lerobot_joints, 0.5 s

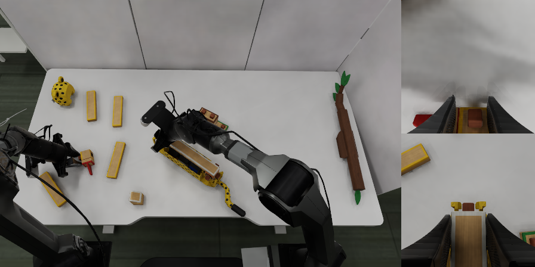R joints 48 125 -97 5 36 -9, 354 111 119, 30 45 -84, 81 -58 -2, 31. L joints 31 112 -56 -28 45 -58, 296 405 20, 11 -30 -95, 93 36 0, 28. Camera 4 -2 856, 43 -1 -90, 2 -100 2
{"right_j1.pos": 47.9, "right_j2.pos": 124.9, "right_j3.pos": -96.6, "right_j4.pos": 5.4, "right_j5.pos": 36.4, "right_j6.pos": -9.0, "right_grip.pos": 31, "left_j1.pos": 31.1, "left_j2.pos": 111.7, "left_j3.pos": -56.1, "left_j4.pos": -28.1, "left_j5.pos": 44.9, "left_j6.pos": -57.7, "left_grip.pos": 29}

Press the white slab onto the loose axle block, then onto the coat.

{"right_j1.pos": 47.9, "right_j2.pos": 125.9, "right_j3.pos": -95.0, "right_j4.pos": 6.3, "right_j5.pos": 33.5, "right_j6.pos": -10.2, "right_grip.pos": 0, "left_j1.pos": 31.1, "left_j2.pos": 111.7, "left_j3.pos": -56.1, "left_j4.pos": -28.1, "left_j5.pos": 44.9, "left_j6.pos": -57.7, "left_grip.pos": 28}
